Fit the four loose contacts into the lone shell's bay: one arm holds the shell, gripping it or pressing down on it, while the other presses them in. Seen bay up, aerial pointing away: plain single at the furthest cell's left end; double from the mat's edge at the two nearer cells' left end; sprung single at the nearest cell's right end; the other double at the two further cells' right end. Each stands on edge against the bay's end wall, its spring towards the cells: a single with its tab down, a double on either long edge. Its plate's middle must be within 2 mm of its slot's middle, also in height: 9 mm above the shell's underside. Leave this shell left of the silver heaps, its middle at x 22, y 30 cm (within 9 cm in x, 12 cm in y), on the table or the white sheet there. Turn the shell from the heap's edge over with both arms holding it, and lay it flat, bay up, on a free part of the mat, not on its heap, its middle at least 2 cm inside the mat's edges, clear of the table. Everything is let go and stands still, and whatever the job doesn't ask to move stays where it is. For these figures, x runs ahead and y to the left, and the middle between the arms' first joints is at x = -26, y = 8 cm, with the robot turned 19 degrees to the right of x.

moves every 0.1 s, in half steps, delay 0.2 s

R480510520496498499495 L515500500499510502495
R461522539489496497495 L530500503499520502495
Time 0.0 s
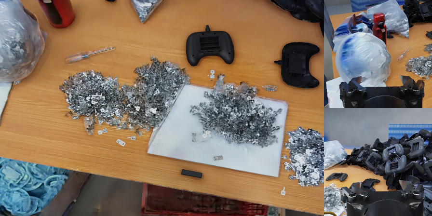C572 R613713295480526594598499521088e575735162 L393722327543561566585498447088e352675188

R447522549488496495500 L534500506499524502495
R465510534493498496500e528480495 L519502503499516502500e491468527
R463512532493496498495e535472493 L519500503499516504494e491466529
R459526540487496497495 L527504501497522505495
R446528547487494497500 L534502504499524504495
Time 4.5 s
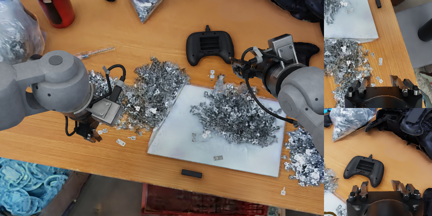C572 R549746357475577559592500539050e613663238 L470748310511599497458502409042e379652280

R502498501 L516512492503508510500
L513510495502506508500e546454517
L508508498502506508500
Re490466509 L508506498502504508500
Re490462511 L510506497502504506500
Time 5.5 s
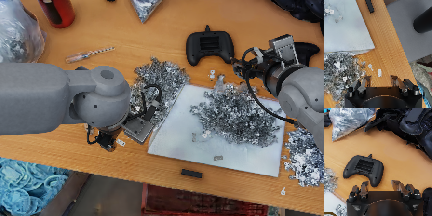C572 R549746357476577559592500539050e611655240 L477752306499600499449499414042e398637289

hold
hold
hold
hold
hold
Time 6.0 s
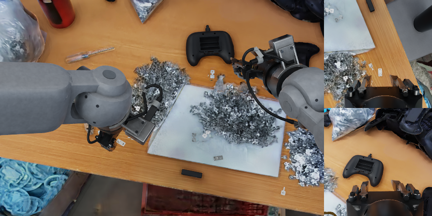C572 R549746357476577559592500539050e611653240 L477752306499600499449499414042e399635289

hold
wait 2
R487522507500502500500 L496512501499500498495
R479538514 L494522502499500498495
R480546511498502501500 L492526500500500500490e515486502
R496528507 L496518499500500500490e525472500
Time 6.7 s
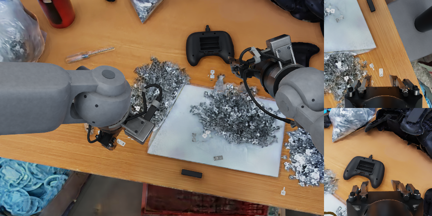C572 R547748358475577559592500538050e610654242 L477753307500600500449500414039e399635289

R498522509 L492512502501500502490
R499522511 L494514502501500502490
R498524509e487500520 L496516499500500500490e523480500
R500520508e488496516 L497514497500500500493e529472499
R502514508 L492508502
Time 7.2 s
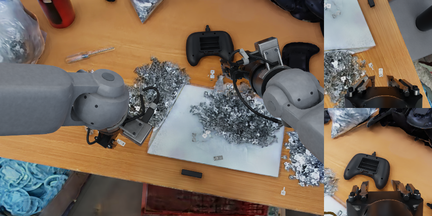C572 R544755360475577559593501538050e607656247 L476757307500600500449500414023e402633289

R503510510 L496506499
R502516508 L499506498e526476497
R502518506 L499506498e534468495
R501514504 L495502503
R502510501499502498495 L496500501501500502495
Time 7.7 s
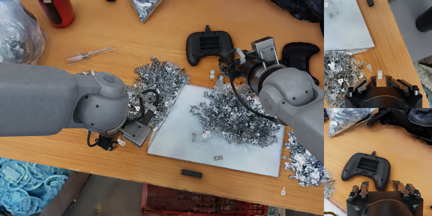C572 R543758362475577559593501538050e605656250 L476759306500600499449500414018e407628289

R504506499499502498495 L500500500500500500495e510492497
R504504499500502500490 L500500500500500500492
R502504499500500500490 L496500501501500502493
R504504499500500500490 L500500500500500500495
R502502499500500500490 L502500499500500500495
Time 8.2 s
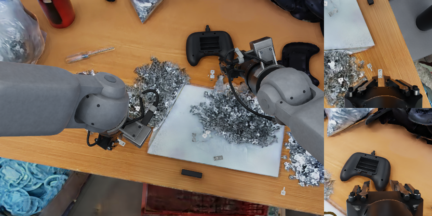C572 R543759363476577559593500537042e604657251 L476760307500600500449500414010e410625288

R502502499500500500490 L500500500500500500495
R502502499500500500490 L500500500500500500495
R502502499500500500495 L500500500500500500505
R500502500498500501495
R500500500498500501495
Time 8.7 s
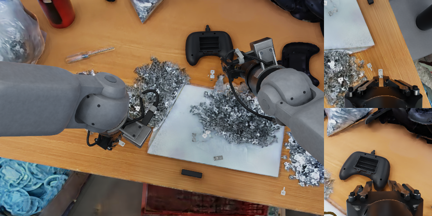C572 R543759363476577560593500537035e604657251 L475760307499600500449500414008e410625288

R502500499500500500505
hold
hold
hold
hold
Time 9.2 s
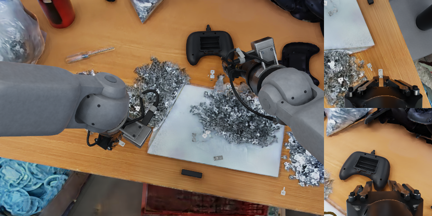C572 R544759363476577559593500537035e604657251 L476760307499600500449500414008e411624288

L500494500500500500507
L501488502
L501490502500464500500e505488495
L500496500500428500500e509488496
L497500503500418500500
L496500501500418500500
L491498506501418504500e563448480
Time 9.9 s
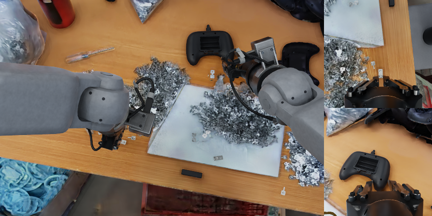C572 R544759363476577559593500537035e604657251 L476758306501600499482499402008e413622287

L489498507501418504500e550462485
L492500508501416504500
L493500504501418502500
L497504503500456500500
L496508501501492502500e518494497
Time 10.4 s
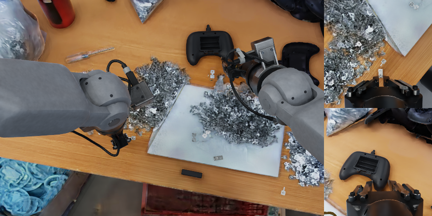C572 R544759363476577559593500537035e604657251 L475758306501600499557499418008e423613284

L499508498500500500514e516496500
L499504498500500500512
L498500499500500500508
hold
hold
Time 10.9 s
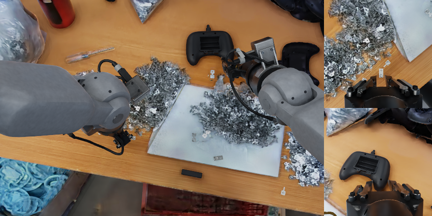C572 R544759363476577559593500537035e604657251 L475759307501600500566499425019e427612283

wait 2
L500488500
L500476500
L501480502500546500500
L504492499500590500500
L505500495498604501507e498502501
L504502493498610501507e527484491
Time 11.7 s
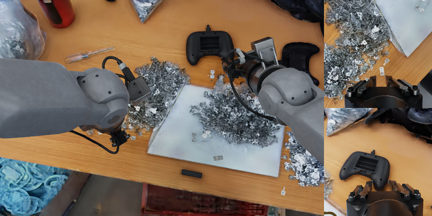C572 R544759363476577559593500537035e604657251 L474756308500600500548500412019e425610282

L495500495501614502508
L491500496501614504505
L493500496499610504506
L495500497499604502505e487508505
L495500505491556490500e438530516
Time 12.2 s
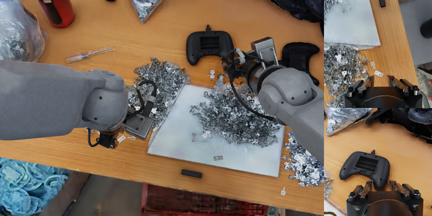C572 R544759363476577559593500537035e604657251 L476756307500600500452500412029e426610281

L504502501477510477500
L501502510473498476500
L497504511474498478500
L497504513476498477500
L497504511474496478500
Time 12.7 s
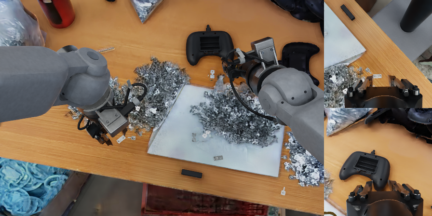C572 R544759363476577559593500537035e604657251 L476756307513598484424499435033e415616284

L495504514474496478500
L497506513476498477500
L499504513476498477500
L501504512474498478500e466578521
L500504515474498478500e466588521
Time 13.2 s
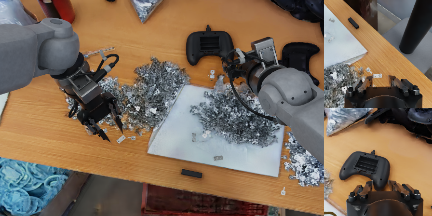C572 R544759363476577559593500537035e604657251 L475756308532586461424499435033e405629288

L502504514475496475500
L503504512486498485500
L500506508
L507500504
L504500501
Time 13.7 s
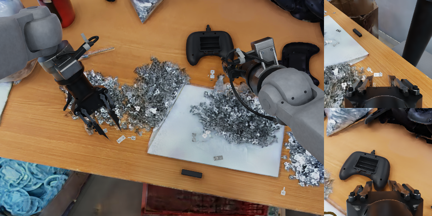C572 R544759363476577559593500537035e604657251 L474757310545571446424499435033e400645292

hold
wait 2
L503506497
L505510497
L507514494
L505514495e481526497
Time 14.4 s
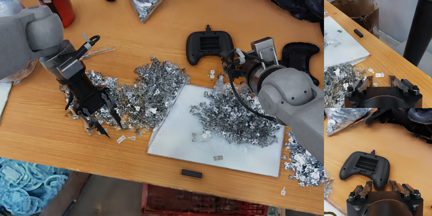C572 R544759363476577559593500537035e604657251 L475757310546571446424499435033e400646293

L503512495e476530496
L505510497
L503506497
hold
hold
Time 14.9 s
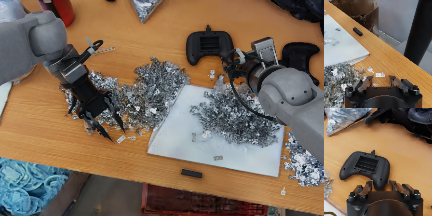C572 R544759363476577559593500537035e604657251 L476760309546571446424499435033e398650293

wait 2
L500502500
L500502500500500500495
L499502498500500500495e494508500
L499502498500500500494e494508500
L499502498500500500494
L500502500500500500494
L500502500500500500494
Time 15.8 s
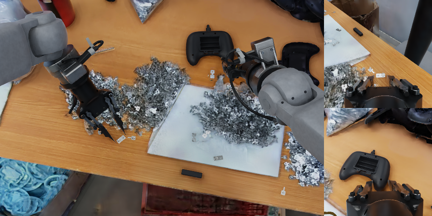C572 R544759363476577559593500537035e604657251 L477760309546571446424500435028e397651293

L500502500500500500494
L498502501501500502494
L498500501501500502494
L498500501500500500494
L498500501500500500495
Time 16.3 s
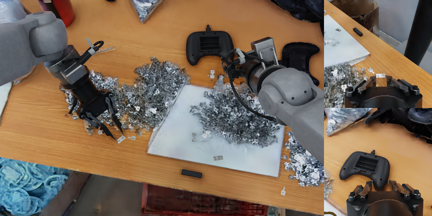C572 R544759363476577559593500537035e604657251 L477760309546571446424499435019e397651293

L498500501500500500495
L500500500500500500507
hold
hold
hold
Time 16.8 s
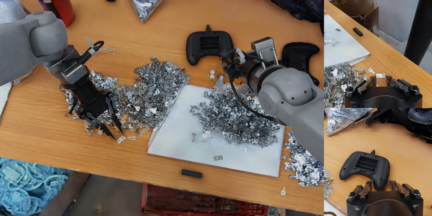C572 R544759363476577559593500537035e604657251 L477760309546571446424499435019e397651292

L509476512
L520450522
L533450533503484497500
L534464537505468497500
L528478528502464499500
L530482527502466499500e468494481
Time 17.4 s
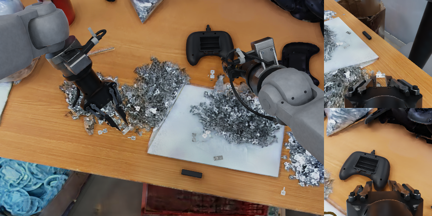C572 R544759363476577559593500537035e604657251 L481754313550571451430500428019e397648292

L534482528501468498500e471498483
L535480530503466495500
L536480528503466497500
L534478526501466498500
L536480526501466498500
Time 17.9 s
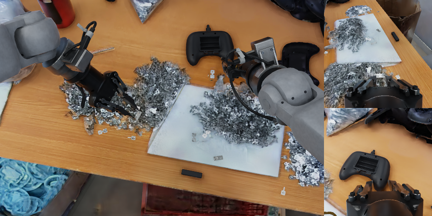C572 R544759363476577559593500537035e604657251 L487752322563572472458501409019e389646287

L534480528503466497500
L536478528503468497500
L536478526503466497500
L536478526503466497500
L535480524501468498500
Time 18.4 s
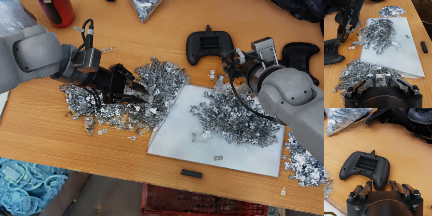C572 R544759363476577559593500537035e604657251 L495749331569573496490504401019e386645284

L536480526501468498500
L538480525503466497500
L539482523503466497500e504512507
L539484521501468498500e509516512
L527488509531518508500
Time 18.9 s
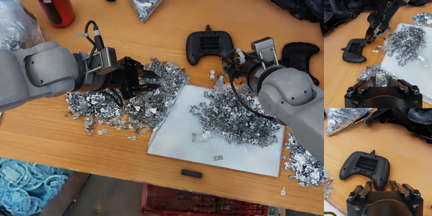C572 R544759363476577559593500537035e604657251 L501746339566572521524507403019e386644284

L515490496562566523500
L501496498568576532500
L501496496568576532500
L499496498570576531500
L498500499570576531500
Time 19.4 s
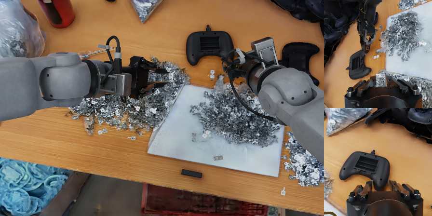C572 R544759363476577559593500537035e604657251 L506744342565571529484549414019e391640286

L499498498570576531500
L498498501569576534500
L498498499569576534500e531468498
L498496501570576531500e529472499
L498498501570576529500
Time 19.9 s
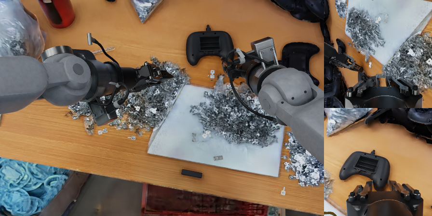C572 R544759363476577559593500537035e604657251 L507743341564571529427568494019e400629286

L498498501570576531500
L497498503571574533500
L497498503571574533500
L518500522542550520500
L536502544514526507500
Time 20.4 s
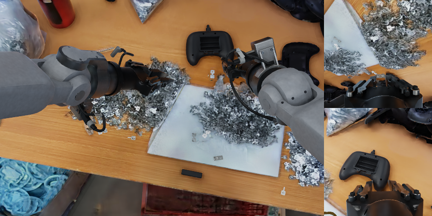C572 R544759363476577559593500537035e604657251 L507743340565570530442520579019e411622287

L541500555507516502500e525530525
L545500554507516502500e523536525
L551498555507518502500
L548496551507516502500
L549496553508516500500
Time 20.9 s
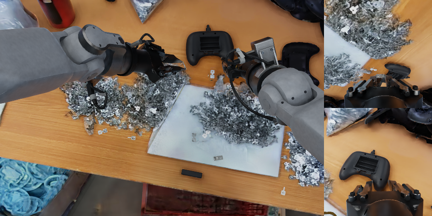C572 R544759363476577559593500537035e604657251 L516744350567570523464504593019e421625291

L550500555508518500500e527550526
L547500554506516500500e521554524
L544498551506514500500
L543498545506514500500
L537498540506512500500
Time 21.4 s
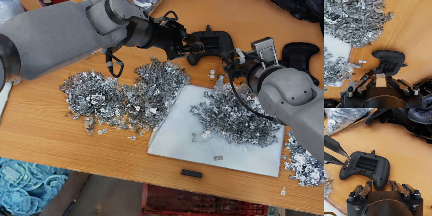C572 R544759363476577559593500537035e604657251 L528745361569570516480498598019e430636297

L529498534506508500500e512542513
L521498524504506499500e499538511
L516502514
L509508512
L510510506
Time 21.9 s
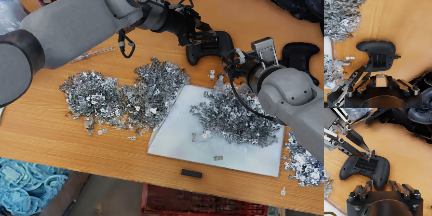C572 R544759363476577559593500537035e604657251 L534746369570570512490493599019e435645300

L509510504500502500500e493526506
L507510504e489528507
L510506506
L507506504
L507502502
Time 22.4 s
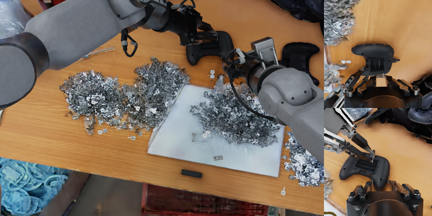C572 R544759363476577559593500537035e604657251 L536750370570570512491493599019e435651301

L504498501
L504494501
L504494501
L504496499
L504496499
L504496499
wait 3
